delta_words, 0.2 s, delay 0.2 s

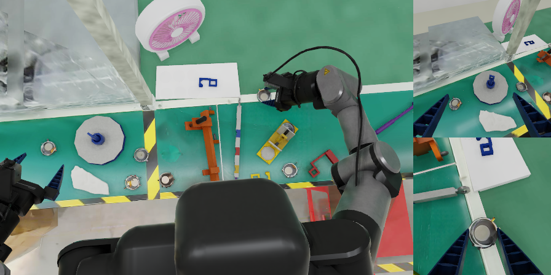R 199 1122 334, -57 82 11, 20 1 98, 43. L -424 896 85, 24 56 79, 96 0 -29, 101. Camera 1147, 0 99 17, 100 0 0

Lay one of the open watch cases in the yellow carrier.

R right 3 up 44 away 1 tipaway 0 close 43
